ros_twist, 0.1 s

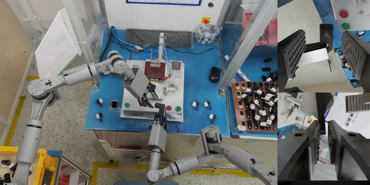R 437 -72 255, 98 -18 -7, 13 41 90, 9. L 466 -24 279, -17 -48 -86, 91 -40 4, 44. Camera 0 17 1302, 45 2 -89, 1 -100 -2

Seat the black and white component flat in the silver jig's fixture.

right_twist: {linear: {x: 0.000, y: 0.000, z: 0.000}, angular: {x: 0.00, y: 0.00, z: 0.00}}
right_gripper: {position: 0.005}
left_twist: {linear: {x: 0.008, y: -0.072, z: -0.141}, angular: {x: -0.01, y: 0.05, z: 0.05}}
left_gripper: {position: 0.045}
